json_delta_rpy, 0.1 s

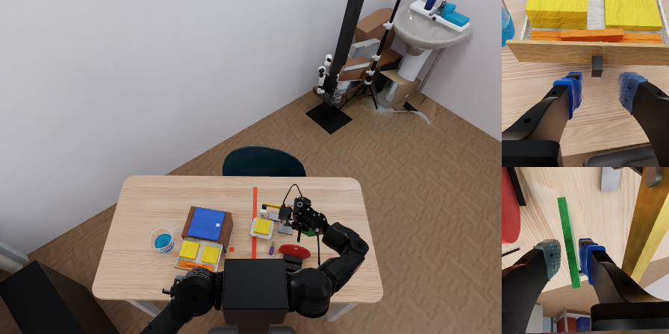R 311 -189 175, 11 -22 -97, 97 -20 16, 19. L 118 234 104, 85 -14 -51, -16 -99 1, 33. Camera -180 -2 1279, 57 1 -82, 1 -100 -1

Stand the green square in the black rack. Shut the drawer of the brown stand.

{"right": {"grip": 0.20}, "left": {"position": {"x": 0.3, "y": 0.7, "z": -0.7}, "rotation": {"roll": 0.1, "pitch": 0.0, "yaw": 0.0}, "grip": 0.34}}
